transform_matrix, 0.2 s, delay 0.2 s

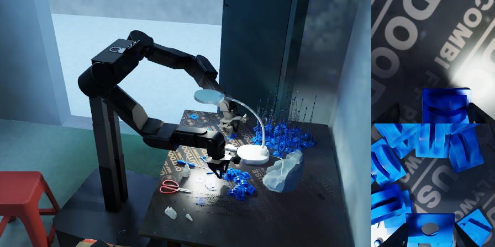R 581 -193 52, 24 -5 -97, -22 -98 0, 40. L 537 168 19, 25 -9 -96, -28 -96 1, 61. Camera 880 -1461 1204, -29 77 -56, 94 35 0
right matrix: 0.944 -0.222 0.243 0.581 -0.215 -0.975 -0.053 -0.193 0.249 -0.002 -0.969 0.052; gripper: 0.040
left matrix: 0.927 -0.281 0.250 0.537 -0.267 -0.960 -0.087 0.168 0.265 0.014 -0.964 0.019; gripper: 0.061

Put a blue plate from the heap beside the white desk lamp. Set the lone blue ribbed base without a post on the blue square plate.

right matrix: 0.889 -0.241 0.390 0.589 -0.219 -0.971 -0.101 -0.205 0.402 0.005 -0.915 0.085; gripper: 0.029
left matrix: 0.927 -0.281 0.249 0.537 -0.267 -0.960 -0.087 0.168 0.264 0.015 -0.965 0.019; gripper: 0.062
